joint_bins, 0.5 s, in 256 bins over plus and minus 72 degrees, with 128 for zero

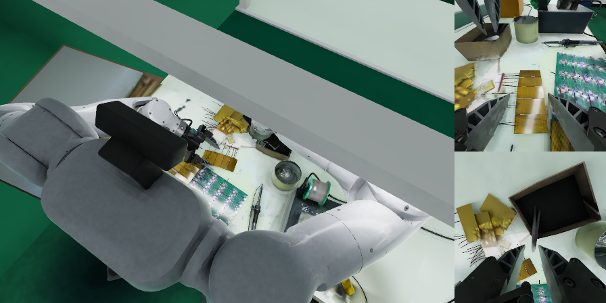R joints -13 -55 -8 -104 162 4 -72, 376 -36 83, 8 9 -99, -25 -96 -11, 23. L joints 96 -32 -56 -115 -17 19 -36, 270 70 22, 18 -71 -68, -97 -24 -1, 66. Camera 3 -156 820, 35 22 -91, 53 -85 0

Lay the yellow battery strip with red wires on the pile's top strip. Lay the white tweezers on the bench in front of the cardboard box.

126 128 127 130 127 130 131 0 128 125 130 132 130 126 129 116
